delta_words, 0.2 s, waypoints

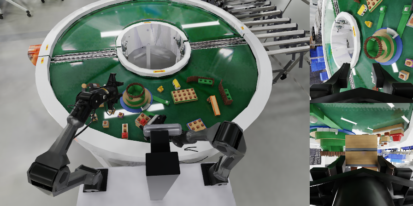R -33 816 435, -73 38 57, -61 3 -79, 63. L -154 631 512, 35 61 71, -13 78 -61, 41. Camera 920, 1 82 57, 100 -1 0

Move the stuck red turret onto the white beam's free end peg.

R right 15 up 39 away 1 tipaway 7 cw 1 tipright 1 close 41 L right 34 down 6 near 19 tipnear 2 cw 6 tipleft 1 close 1
